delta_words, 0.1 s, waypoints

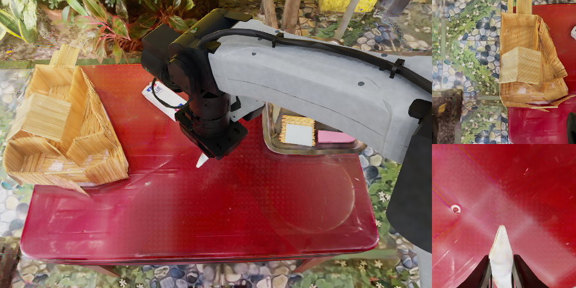R -9 489 237, -1 100 0, 69 0 -72, 18. L -364 250 223, -2 88 47, 100 1 3, 98. Camera 568, 0 89 45, 100 0 0

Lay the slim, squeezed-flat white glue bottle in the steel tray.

R right 105 up 19 away 89 ccw 12 tipright 2 close 2 L right 0
